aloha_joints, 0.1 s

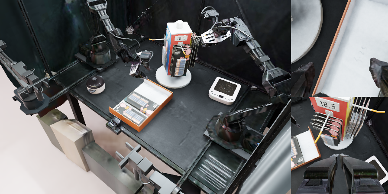R joints -26 -32 14 1 71 0, 131 -190 355, 23 55 -80, 92 -40 0, 0. L joints -19 3 25 49 48 -67, -22 42 151, 43 -51 -74, -88 -41 -22, 55. Camera -758 -557 963, 53 44 -73, 64 -77 0
[-0.335, 0.054, 0.443, 0.855, 0.844, -1.176, 0.99, -0.459, -0.552, 0.251, 0.017, 1.231, 0.001, 0.00]

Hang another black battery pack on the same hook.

[-0.340, 0.152, 0.282, 0.590, 0.897, -0.908, 1.00, -0.459, -0.552, 0.251, 0.017, 1.231, 0.001, 0.00]
